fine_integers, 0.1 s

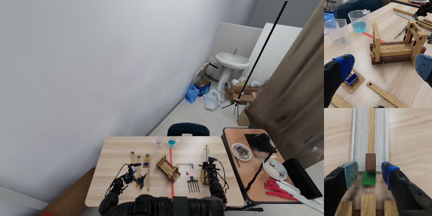R 403 -316 35, 71 -13 -69, -19 -98 0, 30. L 280 217 185, 60 -77 -20, -79 -61 0, 79. Camera -109 75 1221, 70 2 -71, 3 -100 1
40279,-31572,3476,28093,-2718,12101,3027,27974,21714,18499,18688,-9111,15200,7921

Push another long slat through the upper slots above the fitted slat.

40566,-31740,2794,28073,-2627,12030,3120,27964,21691,18486,18684,-9121,15191,8001
